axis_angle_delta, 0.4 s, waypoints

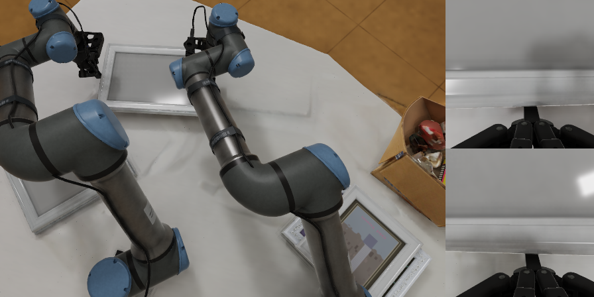R 690 201 80, -14 15 -98, 97 22 -10, 0. L 602 580 80, -7 -20 -98, -97 -22 11, 1. Camera 125 -14 1148, 30 9 -95, 28 -96 0

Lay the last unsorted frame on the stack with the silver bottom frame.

right position: -1.4 1.5 0.8; rotation: 0.21 0.11 0.97 2.4
left position: -2.4 0.3 0.5; rotation: -0.05 -0.14 0.99 2.0; gripper: 0.0
